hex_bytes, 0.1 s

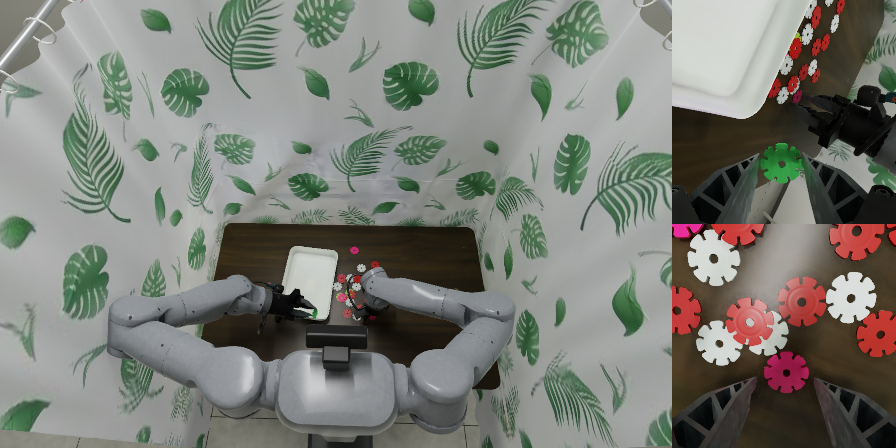R 108 1304 425, 1 100 0, 89 0 45, 40. L -93 1203 400, 82 58 -2, 54 -76 37, 31. Camera 1320, -1 85 52, 100 1 0

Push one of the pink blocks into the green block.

7FC7FF80F8008008007E2800800800800800800B03
